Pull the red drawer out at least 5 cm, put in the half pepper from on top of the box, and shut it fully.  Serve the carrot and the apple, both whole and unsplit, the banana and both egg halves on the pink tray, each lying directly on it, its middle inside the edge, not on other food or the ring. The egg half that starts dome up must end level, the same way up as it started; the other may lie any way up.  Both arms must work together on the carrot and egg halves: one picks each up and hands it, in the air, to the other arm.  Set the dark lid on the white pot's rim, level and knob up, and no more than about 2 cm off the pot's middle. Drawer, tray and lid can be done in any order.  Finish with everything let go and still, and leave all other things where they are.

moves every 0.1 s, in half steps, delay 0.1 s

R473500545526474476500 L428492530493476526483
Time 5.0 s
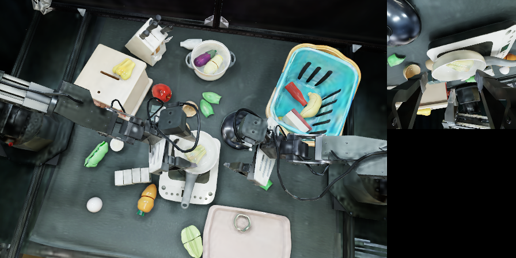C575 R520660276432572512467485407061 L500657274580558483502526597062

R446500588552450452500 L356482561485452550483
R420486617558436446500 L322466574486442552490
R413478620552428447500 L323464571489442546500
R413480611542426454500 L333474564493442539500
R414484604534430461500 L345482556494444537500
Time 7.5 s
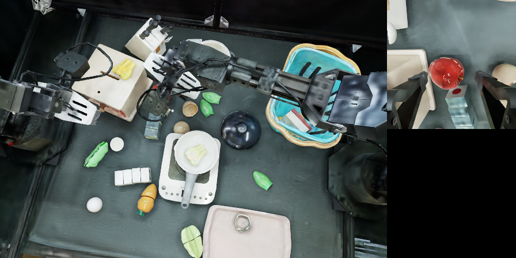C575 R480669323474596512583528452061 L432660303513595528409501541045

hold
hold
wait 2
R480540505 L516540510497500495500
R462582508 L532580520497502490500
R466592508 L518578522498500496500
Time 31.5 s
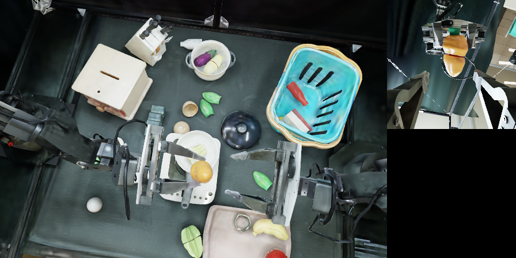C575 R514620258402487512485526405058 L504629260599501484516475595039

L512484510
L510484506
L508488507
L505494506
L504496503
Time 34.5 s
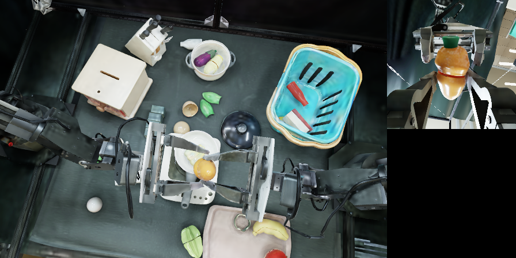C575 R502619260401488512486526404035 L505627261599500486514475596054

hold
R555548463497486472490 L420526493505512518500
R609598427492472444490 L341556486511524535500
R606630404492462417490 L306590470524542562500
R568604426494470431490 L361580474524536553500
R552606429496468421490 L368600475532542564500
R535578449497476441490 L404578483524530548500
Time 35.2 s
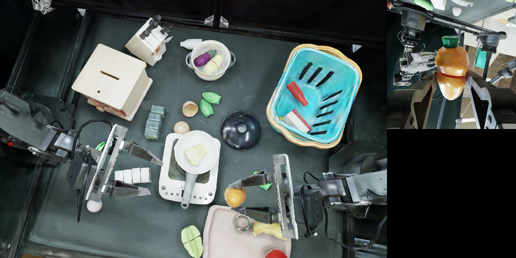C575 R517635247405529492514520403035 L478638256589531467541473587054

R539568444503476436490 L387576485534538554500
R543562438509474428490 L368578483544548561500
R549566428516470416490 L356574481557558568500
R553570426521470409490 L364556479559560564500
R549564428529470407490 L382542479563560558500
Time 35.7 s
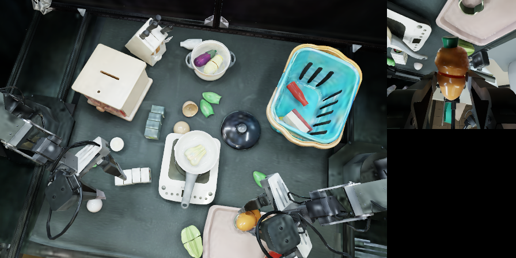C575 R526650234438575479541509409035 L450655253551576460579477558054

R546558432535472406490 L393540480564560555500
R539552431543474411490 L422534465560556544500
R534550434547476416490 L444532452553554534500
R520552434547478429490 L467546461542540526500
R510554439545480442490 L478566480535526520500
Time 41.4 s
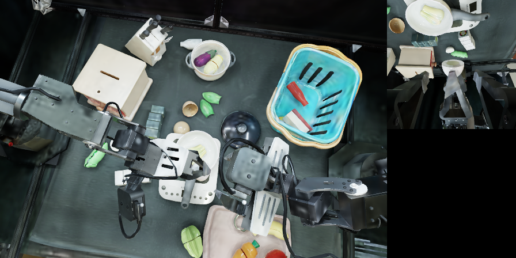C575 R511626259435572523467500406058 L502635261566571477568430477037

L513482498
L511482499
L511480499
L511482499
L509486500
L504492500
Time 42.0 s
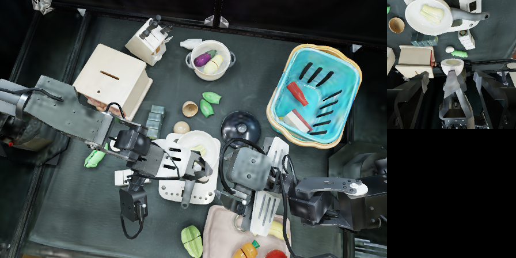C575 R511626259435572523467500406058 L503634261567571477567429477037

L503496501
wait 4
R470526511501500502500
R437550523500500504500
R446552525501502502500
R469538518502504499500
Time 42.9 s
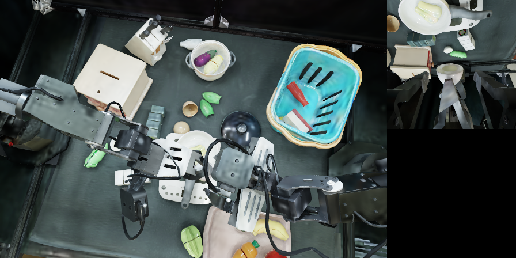C575 R505631260434571523468500405058 L504634261567570477567429478037

R488518508
R496508502
hold
hold
hold
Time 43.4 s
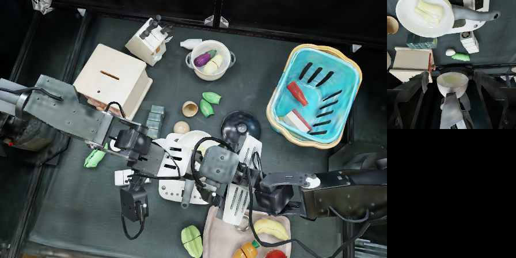C575 R502635262435572524467502406058 L504634261567570477567429478037

hold
R500498500498500501472
R500498500498500501472
R500498500498500501484
R501498502500500500493
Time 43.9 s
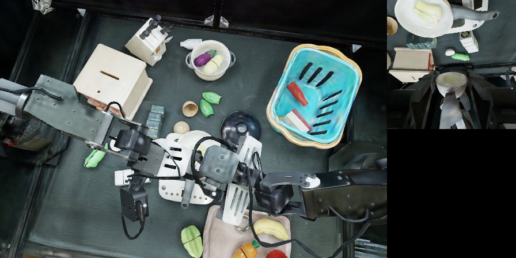C575 R502635262435572524466501406038 L504634261567570477567429478037

R501498502500500500494
R501498502500500500494
R499498503500500500504 L500500500500500500518
L500500500500500500518
R500498500500500500490 L500500500500500500513
R500498500500500500504
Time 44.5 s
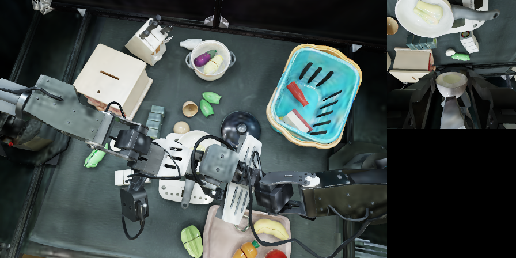C575 R502635262435572524466500406038 L504634261567570477567429478053

hold
hold
hold
L439480522507506510500
L379464543517512521500
L342500560532526533500
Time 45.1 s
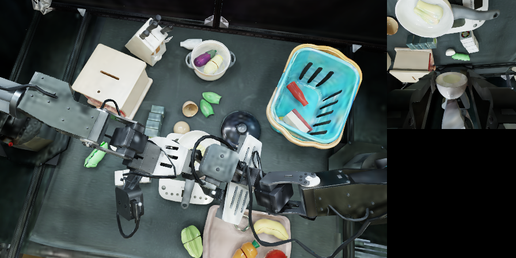C575 R502635262435572524466500406038 L499632263565573477568432474054

L336558565545538545500
R531488455499476507500 L350596562545542549500
R563476412501454515500 L364604555540544549500
R556530375498428528500 L372598553535544547500
R532552403496444520500 L414564534521528532500
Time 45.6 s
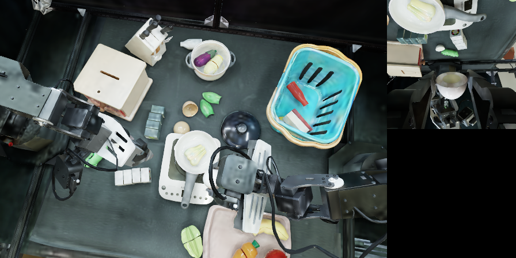C575 R507632254427567512483499401038 L468644275534593488570467437054

R516592407496442522500 L414562534519528533500
R511572436496460515500 L440544523512520523500
R519596430497458513500 L421556531514526531500
R526618427499456512500 L401568539514534538500
R529634429497460508500 L404578535512528537500
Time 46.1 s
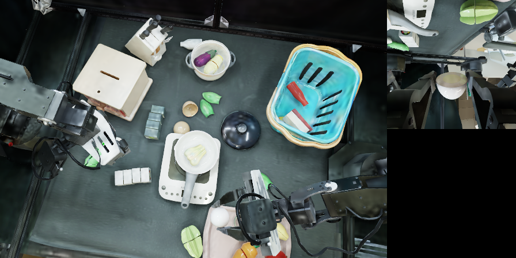C575 R510646236418553480523499403038 L452655282513599495560489421054

R531634437497468504500 L420580527508516529500
R529634472502486490500 L463560512505506513500
R526632503508500480500 L495542503502504504500
R524608517506508477490 L502526499
R527584513501510479490 L492518502
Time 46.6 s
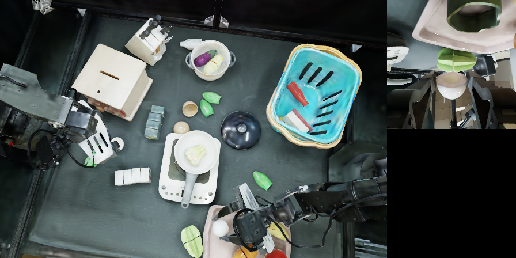C575 R512671229422554469538502407038 L445665285503600498554497416054

R523552506499506485504 L486516503501502506500
R520530499500502491500 L486514503501504506500
R519520497499500494500 L484514504502502508500
R519518497 L482514505504502507500
R519520497499498494500 L487510505503502505500
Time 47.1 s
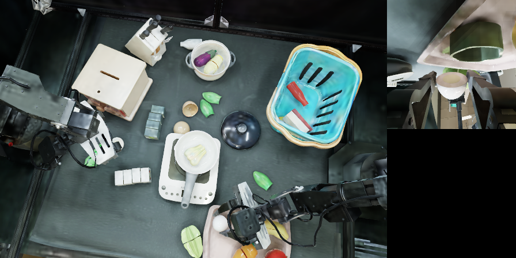C575 R513677231424558472534500406038 L445666285503600498553497415054

R517518498 L491504500
R517518498 L496502500
R515514499
R511510499
R505506497
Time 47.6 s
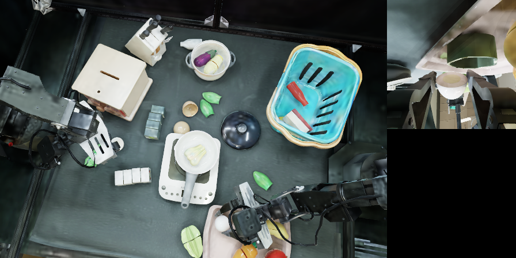C575 R515678231425560472535499406038 L444667285501600499553499415054

hold
hold
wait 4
R496502497 L507536496498500496500
R490506494 L513574494497500495500
R490504494501500502520 L505576497
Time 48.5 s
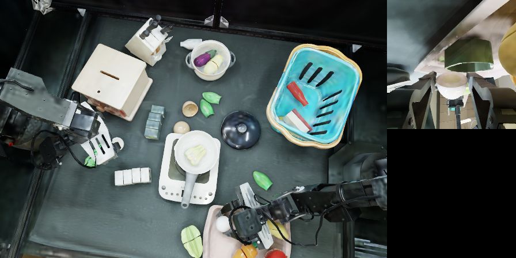C575 R516680230426561471535498406038 L444671285501600499553498415054

R489496496502500504520 L496560500500500500500
R487490497502500504512 L492534502
R488492499 L492518502502500504500
R525446523490510507500 L496508500
R558400549481520512500 L497502499
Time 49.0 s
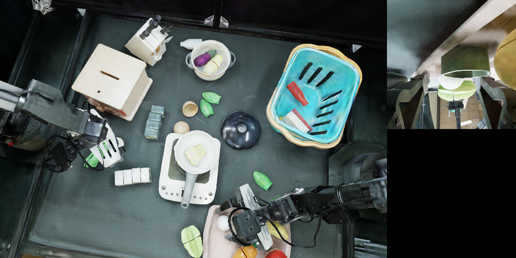C575 R516680230426561472534498406056 L444681285501600499552499415054

R547358575458546528500
R515342591438566542500
R490342597430572551500 L499500498500500500475
R484348598429570554500 L499500498500500500475
R484382593435564544500 L499500498500500500486
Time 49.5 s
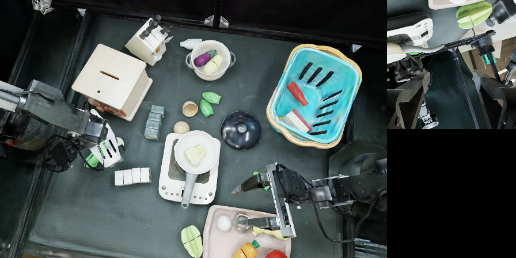C575 R520649245405529488502465406056 L444681285501600499552499415041

R487412585439556535500 L500500500500500500493
R484408553452536533500 L500500500500500500493
R477386525462520535500 L500500500500500500493
R470424515480510522500 L514446493494488487490
R468474516493508508500 L529392486489478474490
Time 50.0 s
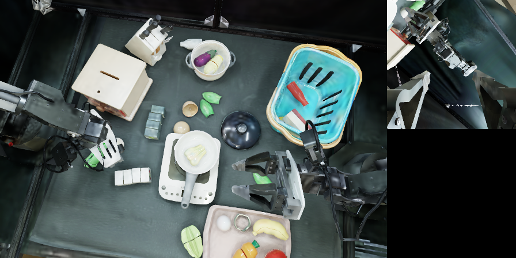C575 R517626258401502514489429430056 L443680285501600499554498416038

R476500514 L574380469470458441490
R484500513 L609396458456442417490
R491494509 L614410460446438415490
R492492506 L601414465443442423490
R494492505 L590414466438446435490
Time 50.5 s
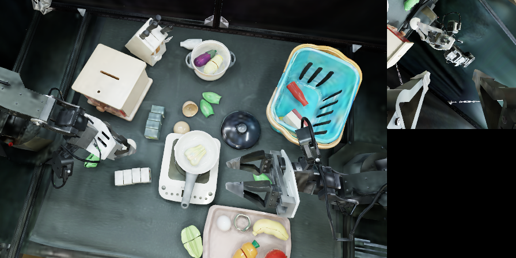C575 R515627260401502516487429431056 L460660279549586483568450447037

R494492505 L588410465434448439490
R496494504 L588410467430450446490
R496496502 L590412466425454448490
R498500501 L590412466422458452490
L592408465423464449490
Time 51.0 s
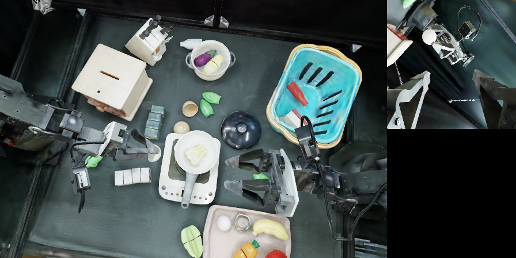C575 R514626260401501517487429431056 L479643271586545476548413511037

L592402465423468449490
L593400467420470448490
L588442465435478465490
L580480459450486480490
L564482477474492488490
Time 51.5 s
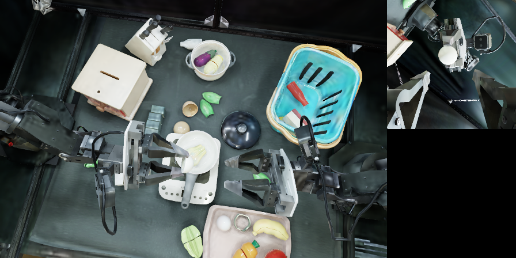C575 R514626260401502517487429431056 L497630263598507483516425565037

L553468494489496488490
L533464503496496488490
L520468508497498490490
L512472510498498492490
L512474510498496492490
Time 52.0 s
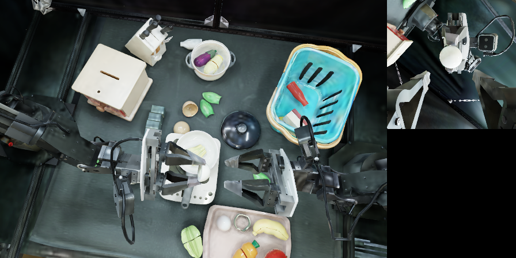C575 R514626260401502517487429431056 L504630260599503484514429569037

L511476508496496493490
L511474508496498493490
L508482507497498495490
L504488504
L501492502
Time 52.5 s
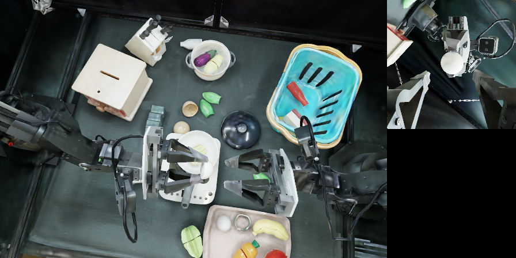C575 R514626260401502517487429431056 L505628261599500485511430570037

L500494500
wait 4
R461500511
R423500521
R428500516
R449500506
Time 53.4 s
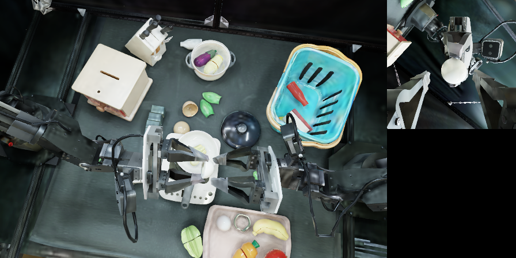C575 R504627263402502518486429430056 L505627261599500485510430571037

R475500495
R491496496
R498498496
R501496497
R501496497
R501496497
R501496497498498501472
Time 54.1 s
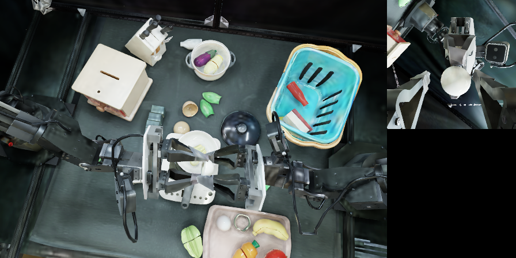C575 R501627263402502517486430430056 L505627261599499485510430571037

R501496497498498501472
R500496500500500500485
R501500502500500500493
R501502502500500500493
R501500502500500500494
R501500502500500500504 L499498498502500499516
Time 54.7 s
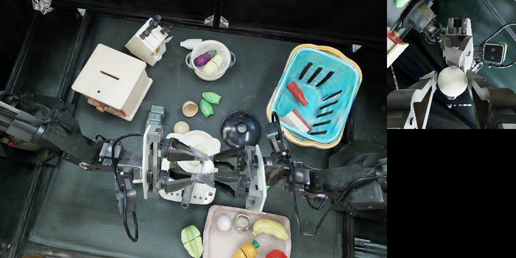C575 R501627262401502516487429431036 L505627261599500486510430571037

R501502502500500500490 L500498500502500499516
L499500498502500499511
R501500502500500500504
hold
hold
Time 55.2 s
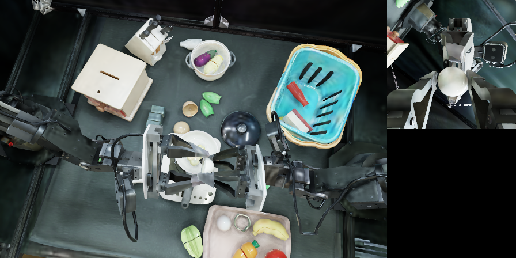C575 R501627262401502516488429431036 L505627261599499486509430571051

R500500500500500500490
R554546457498484470504 L460522509488502517500
R608590412494466440500 L418540519476504532500
R597614391497454414500 L452564538453498562493
R559586417502462432490 L486552530463496550493
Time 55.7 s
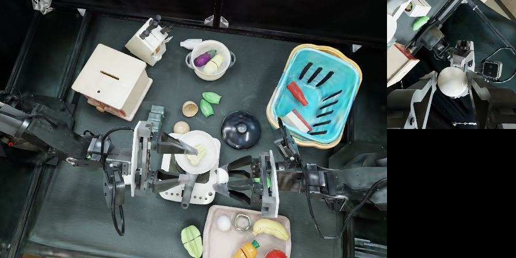C575 R511635255403524505480431431036 L498630262598509483519440578051

R535588427504460424490 L523562546455488563495
R516554447503472447504 L523536533467490541500
R519554444510470439500 L533542544467482550500
R519556439516464429490 L544550547462476562500
R521560431527456417490 L546554546457470571500
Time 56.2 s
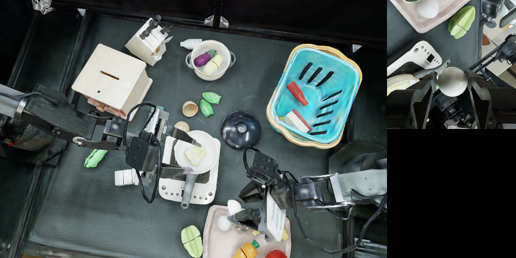C575 R519651240429569484466447423036 L501639268589542482530477593045

R513536446519470444504 L532538542472472550500
R514532444520468443500 L531538545480470553500
R511538436528466435490 L540540549479462560500
R510544423536458424490 L547544557476452568500
R503546422537462432504 L549540558483446564500
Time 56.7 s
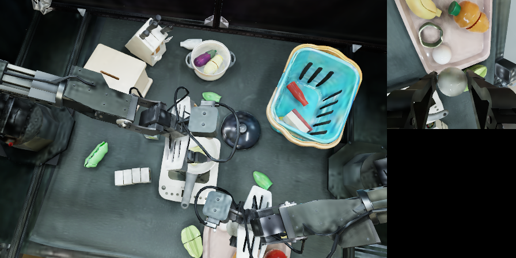C575 R522662229479597487469481407036 L510648275566574486506514599045

R493548428537466441500 L548536552489446559500
R469550448520482470490 L548530547496446549500
R453552465507494492490 L548526547501446542500
R460560482496500511504 L546524546505448536500
R476568488492500520500 L543520545506448530500
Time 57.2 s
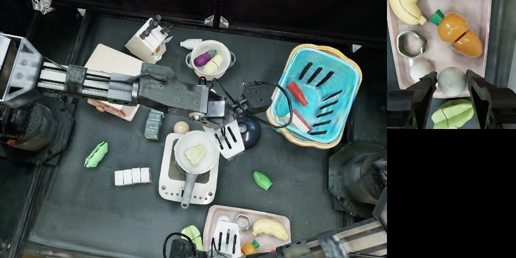C575 R517675217509599503484505401036 L521655283534594500459515590045

R490544494494500514500 L538522544508448525500
R502522499498500505490 L532522542509446522500
R507504501 L536534540509454513500
R507502501499502498504 L539550538509462504500
R506500499 L526534534507478501500
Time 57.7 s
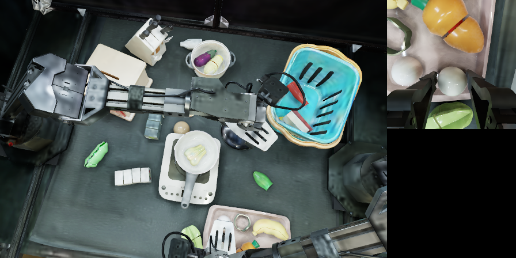C575 R515682217501600501484501401036 L530664289515598513427502568045

R504496498 L510512529504488500500
R502496499 L503494523502494499500
L501490520
R501498497500500500490 L502490517
R501496497 L502490517
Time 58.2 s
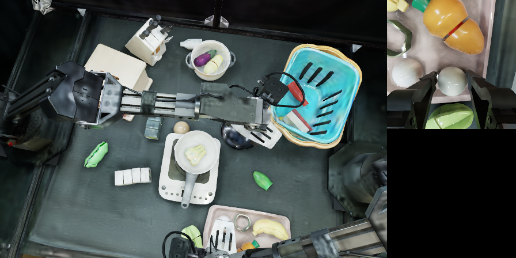C575 R515682217502600501483501401036 L532668291513598515423501564045

R501496497498500501504 L499492516
L498492514
L498496510
L500494504
R500496500500498500490 L498496501
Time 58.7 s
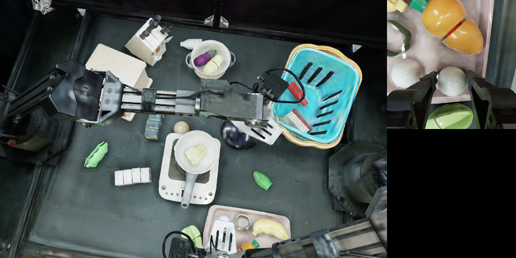C575 R515682216502600500483501402036 L532667293513598516422501562045

R500496500500500500504 L500496500
L500494500
L500496500
R498496501501500502490
L500494500
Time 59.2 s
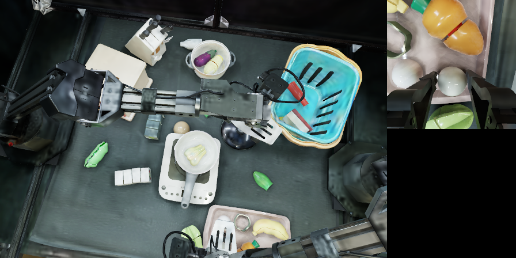C575 R515682216503600500483501402036 L532667293513598516422500562045

R497498499500500500504 L500494500
hold
hold
R496496497
R496498497
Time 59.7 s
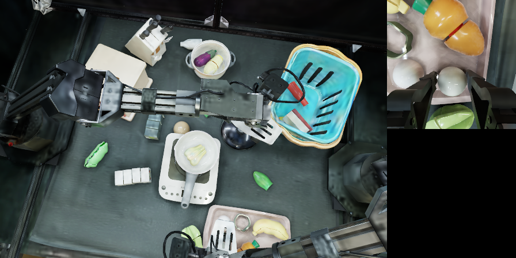C575 R516682217503600501483501401036 L532667293513598516422500562045

R498498496499500503490
hold
R497498499498500501504
hold
hold
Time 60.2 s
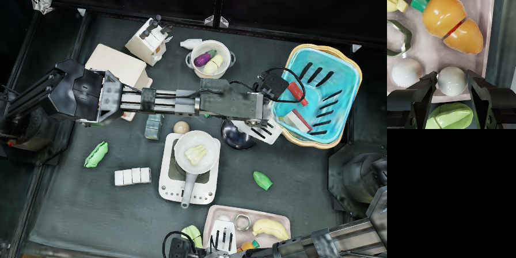C575 R515682216502600500483501401036 L532667293514598516422501562045

hold
hold
R500500500500498500514 L507548510
R501502502500498500513 L516592519500500496500
R500500500500500500509 L509598518500500500500
L496590513502500508500
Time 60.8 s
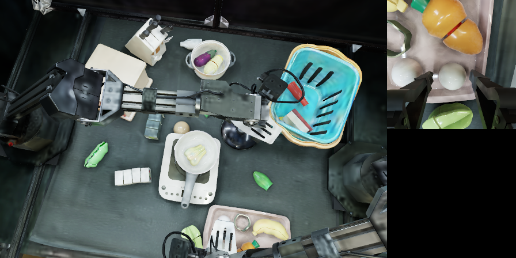C575 R515682216502600500483500401048 L534672295517597516422503563045

R518432509502500499500 L491560505500500509500
R535364516503500496500 L491542500501500506500
R556362523500500500500 L495532498
R568396528498500505500 L495530498501500506500
R551454521 L495526498
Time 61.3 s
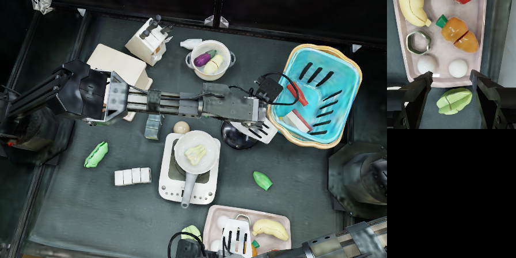C575 R521662219502600500483500401048 L534678296515598516422502562045

R530492512501500497500 L496528497
R513510504 L499518498499500503468
R508510503 L500510500500500500468
R508510503 L499510498498500501481
R505510502 L495512498499500503489
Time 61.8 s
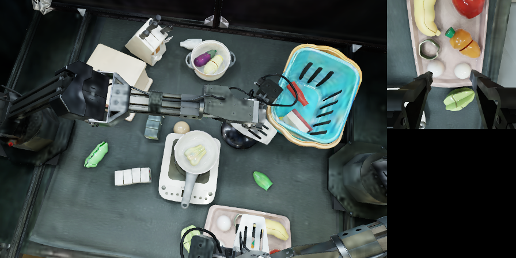C575 R526658221500600499483500401048 L534680296514598516422501562025

R505510502 L495512498499500503489
R505510502 L495512498499500503489
R503508501 L497510499
R503506501 L495512498
R500506500 L495510498
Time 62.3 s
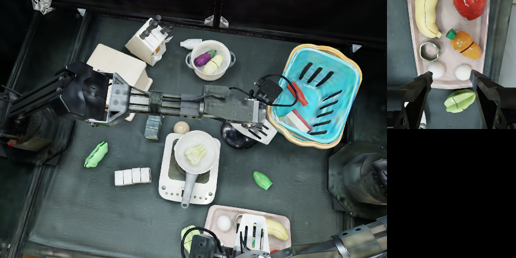C575 R526658221501600500483500401048 L534680296514598516422501562025

R500506500 L495510498
R500506500 L480436505499500507490
L466360513499498512490
L468324556499498503490
L477312597499500489490
L472362649499498485490
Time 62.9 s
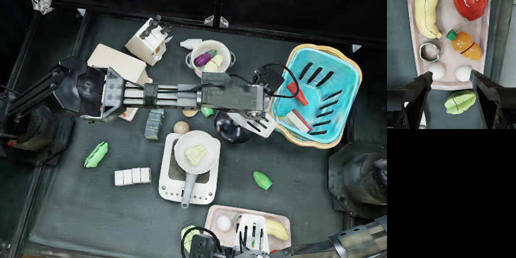C575 R526659221502600500483500401048 L528665300506599516422495563025

L459408680501496484490
L448446676502496486490
L441462662503498487490
L441482642502500490490
L447498630503500492490
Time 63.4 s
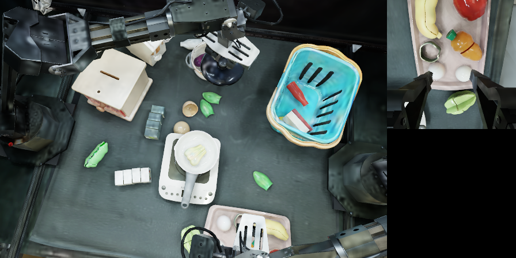C575 R526659221502600500483500401048 L518654337512598516421500561025

L472512577503500492490
L494522528502502490490
L501528493500506496490
L498532483499506503490
L500514487
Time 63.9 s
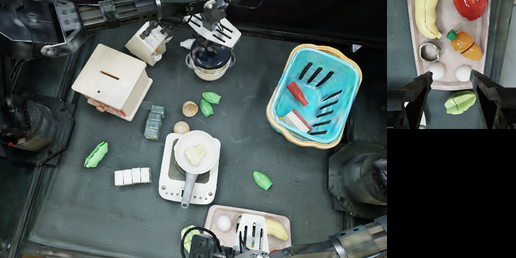C575 R526659221502600500483500401048 L512662350514598516420501561025

L502504490
L504498491
L503498492
L503498492
L504496494
L503496496
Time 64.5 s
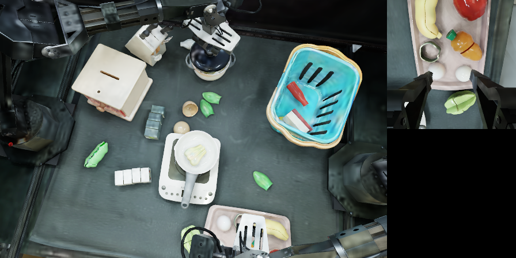C575 R526659221502600500483500401048 L512664349513598516421500561025

hold
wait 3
L504508500
L508518498
L505518497
L500518496
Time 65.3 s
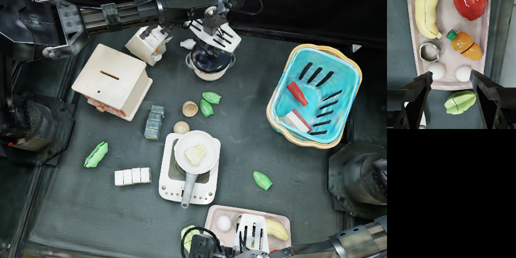C575 R526659221502600500483500401048 L513665349514598516422501562025

L498512496
L499508498
L499506498498498501519
L498506501498498501519
L499506498500498500513
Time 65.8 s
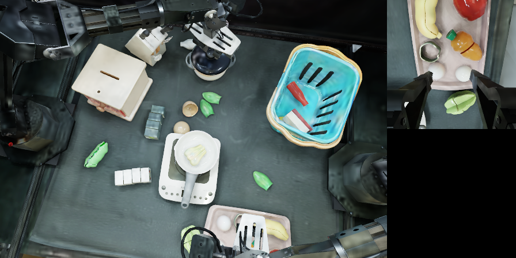C575 R526659221502600500483500401048 L513666348513598516422500562035

hold
hold
hold
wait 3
L481430485
L463356472
